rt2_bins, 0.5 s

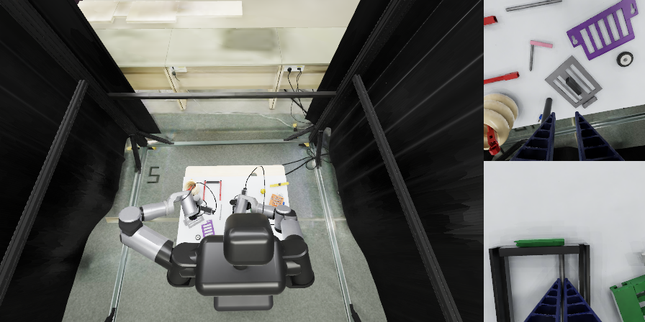R 336 -26 15, 26 -5 -96, -19 -98 0, 6. L 262 271 192, 0 -1 -100, -98 20 0, 24. Camera 40 -1 1440, 42 -1 -91, -2 -100 1

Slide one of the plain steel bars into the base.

0 133 127 128 128 128 128 255 128 128 128 128 128 128 197
